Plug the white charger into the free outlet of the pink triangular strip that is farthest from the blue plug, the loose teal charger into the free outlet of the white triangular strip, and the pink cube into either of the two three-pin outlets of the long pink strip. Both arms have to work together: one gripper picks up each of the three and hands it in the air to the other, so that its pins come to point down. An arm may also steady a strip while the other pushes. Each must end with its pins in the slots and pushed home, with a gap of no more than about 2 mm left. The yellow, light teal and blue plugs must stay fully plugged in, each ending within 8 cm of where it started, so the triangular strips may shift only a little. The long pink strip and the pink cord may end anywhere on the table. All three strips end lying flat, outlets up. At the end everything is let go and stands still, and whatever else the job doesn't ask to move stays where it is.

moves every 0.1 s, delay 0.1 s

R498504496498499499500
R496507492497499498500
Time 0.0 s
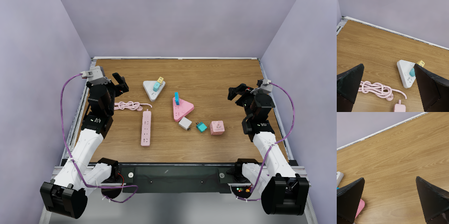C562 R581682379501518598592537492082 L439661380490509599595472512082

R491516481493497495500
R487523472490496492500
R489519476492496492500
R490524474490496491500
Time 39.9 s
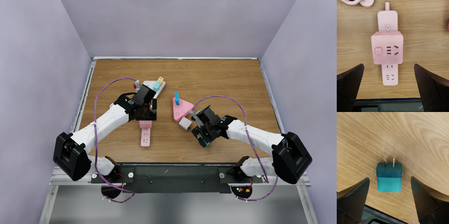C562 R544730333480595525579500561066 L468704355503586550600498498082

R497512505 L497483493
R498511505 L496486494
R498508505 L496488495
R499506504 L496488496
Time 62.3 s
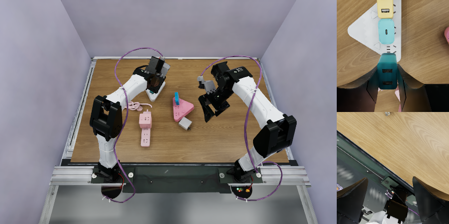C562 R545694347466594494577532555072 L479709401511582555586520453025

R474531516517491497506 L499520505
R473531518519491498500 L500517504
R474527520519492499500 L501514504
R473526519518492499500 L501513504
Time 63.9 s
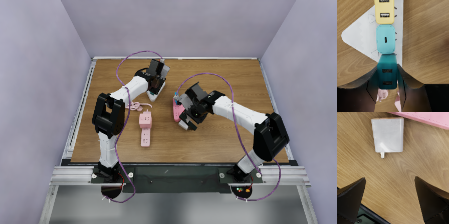C562 R530716351474595517561502579078 L478716404511582556587519454025

R492508506 L499508499
R492507505 L499508499
R492506504 L499508499
R492506504 L499508499
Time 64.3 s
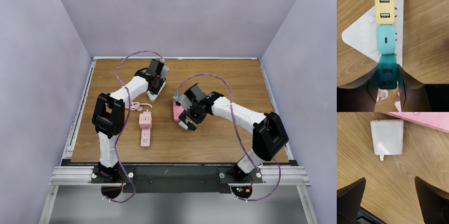C562 R529717352474595518561501580078 L478716404511582556587519454025

R493506504 L500508499
R493506503 L499508499
R493506504 L499508499
R493506504 L499508499
R493506504 L499508499
R493506503 L499508499
R493506503 L499507499
R494505503 L500504500
R495504503
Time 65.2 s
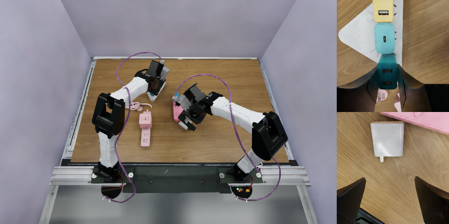C562 R529718352474595519560501580078 L478718403511583555587519454025

R495504503
R495503502
R495503502
R495503502
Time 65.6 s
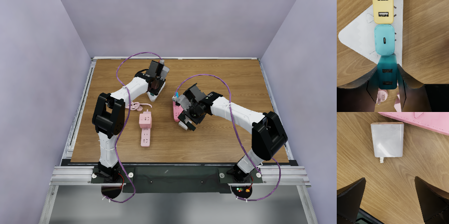C562 R528718352474595519560501580078 L478718404512582556587519454025

R496503502
R495503502
R496503502
R496502502
R496502502
R497502502
R497502502
R497502502 L499501500
R497502502 L498501501
R497502502 L497502502500499500490
R497501501 L496502502
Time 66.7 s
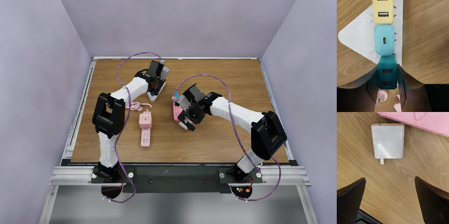C562 R528719352474595519560500580078 L478718404512582555587519454025

R498500501 L497502502
R498499501 L498503502
R499499501 L499503502
L499505502499500500490
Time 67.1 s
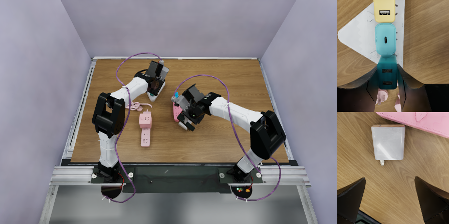C562 R528719352474595519560500580078 L478719404511583555587519454025

L499507501
L498509500
L500500500500500500490
hold
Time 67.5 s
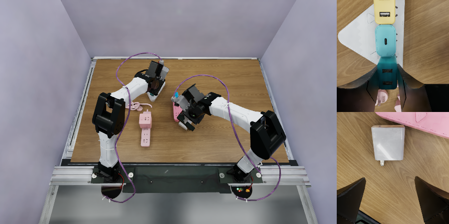C562 R527719352474595519560500580078 L478719404512582556587519454025

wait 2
L498501500
L497502500
L497502501
L496503501499499500490
L496503501
L497503501
L497503501
L497504502
L497504502
L497504502
L497504502
L497505503
L497506503
L497508502
L498510501
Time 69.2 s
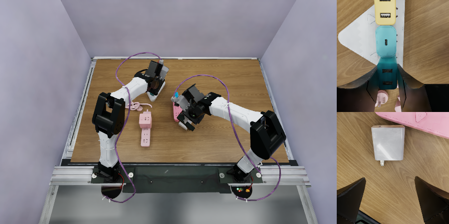C562 R527719352474595519560500580078 L478719405512582556587518454025

L498512500498499502490
L498514498497499502490
L497517497496500503490
L500500500500500500490
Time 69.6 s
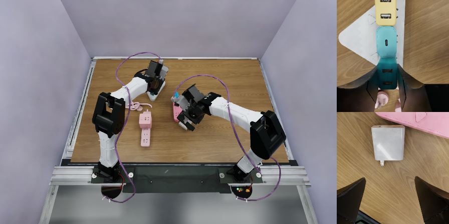C562 R527719352474595519560500580078 L478719406512581557587518455025

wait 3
L500498499
L501496499
L501491497
L502487496500501501490
L502485495
L502484495
L501487496
L501490498
L501491499
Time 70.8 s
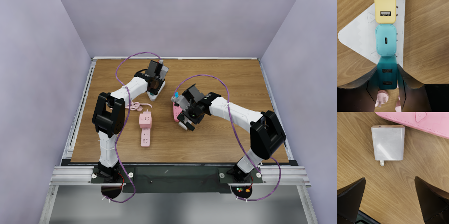C562 R527719352474595519560500580078 L478719405512582556587518455025

L501493499
L500494499
L500494499
L500494499
L500494499
L500494499
L500494499
L500494499
L500495499
L500495499
L501495499
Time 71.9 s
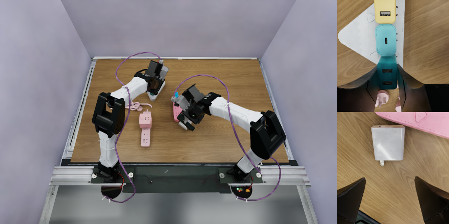C562 R527719352474595519560500580078 L478719405512582556587519454025

L501495499
L501495499
L501495499
L501495499
L501495499
L501495499
L501495499
L500495500
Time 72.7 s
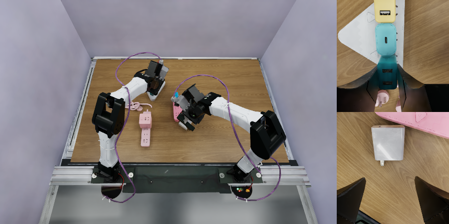C562 R527719352474595519560500580078 L477719405512582556587519454025

L500496500
L500495501
L501495501
L501495501
L501495501
L500495501
L500495501
L500495501
L501495501
L501497501
L500498502
L499499502
L500500502
L500501502
L500503502
L500505502500500500490
L500506502
L500507502499500501490
L500509502
L500511502
L500513501498500501490
L500515501
L500516501497500501490
L500518501497500501490
L500520500496500501490
L500521500496499502490
L499523500496499502490
L499525500495499502490
L499527500495500502490
L500528499494500502490
L499530499494500503490
L499532499494499503490
L500500500500500500490
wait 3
L499502500
L498503500
L498503500
L498504500
L498504501
L498504501
L498504502
L499505502
L499505502
L499505503
L499505503
L499505503
L499505504
L499505504
L499505504
L500505505500499500490
L500505505
L500505505
L500507505
L500509505
L500510505
L500512504499499500490
L500515503
L500518503498499501490
L500521503497499501490
L500524502496499502490
L500524502496499502490
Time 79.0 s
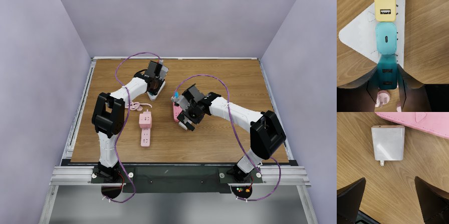C562 R527719352474595519560500580078 L477719405512582556586519454025

L500500500500500500490
L500500500
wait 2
L500499499
L501496499
L502492498
L504487498
L504486498
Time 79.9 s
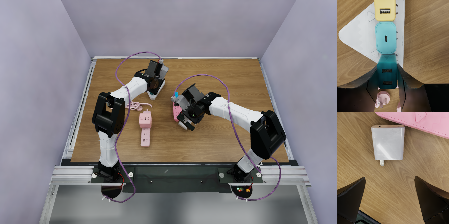C562 R527719352474595519560500580078 L477719405512582556586520454025

L505485500
L503492501
L501497501
L501500501
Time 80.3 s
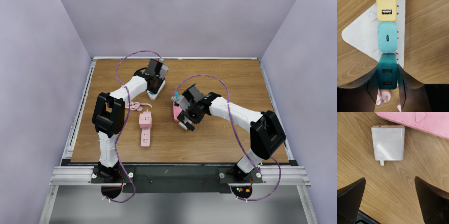C562 R527719352474595519560500580078 L477717406512582556586520454025

L502501501
L502502501
L502502501
L502502501
L502503501
L502503501
L502502501
L502502501
L502502501
L502502501
L502502501
L502502501
L502502501
L501503500
L501503500
